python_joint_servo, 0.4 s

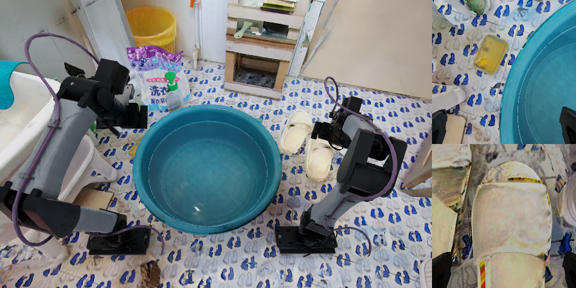R joints -22 94 62 -32 -1 -1, 357 -455 106, 41 -15 -90, -36 -93 -1, 90. L joints -15 76 90 -79 -8 -15, 278 259 298, 44 2 -90, 2 -100 -1, 90. Camera -193 2 855, 57 -2 -82, -1 -100 1
right.servo_j([-0.391, 1.642, 1.083, -0.555, -0.023, -0.019])
right.gripper.move(0.090)
left.servo_j([-0.266, 1.327, 1.575, -1.378, -0.133, -0.258])
left.gripper.move(0.090)

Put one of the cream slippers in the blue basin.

right.servo_j([-0.397, 1.661, 1.075, -0.537, -0.021, -0.021])
